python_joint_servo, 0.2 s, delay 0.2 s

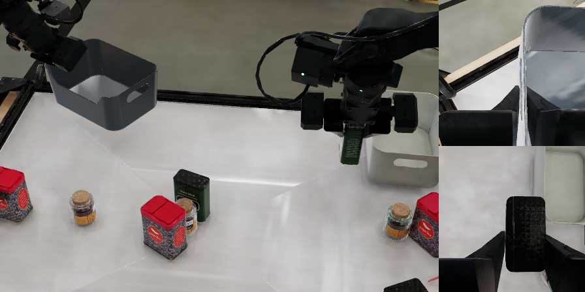R joints -13 80 61 -67 25 74, 124 -243 137, 42 -3 -91, 2 -100 4, 32. L joints 67 81 53 -33 7 6, 301 309 114, 39 -32 -86, -52 -85 8, 2. Camera -747 -124 817, 76 9 -64, 12 -99 0
right.servo_j([-0.228, 1.396, 1.065, -1.176, 0.432, 1.299])
right.gripper.move(0.032)
left.servo_j([1.168, 1.412, 0.924, -0.583, 0.130, 0.099])
left.gripper.move(0.002)

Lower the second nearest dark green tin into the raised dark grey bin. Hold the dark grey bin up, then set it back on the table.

right.servo_j([-0.240, 1.453, 1.219, -1.206, 0.415, 1.133])
right.gripper.move(0.000)
left.servo_j([1.004, 1.410, 0.930, -0.574, 0.036, -0.077])
left.gripper.move(0.000)
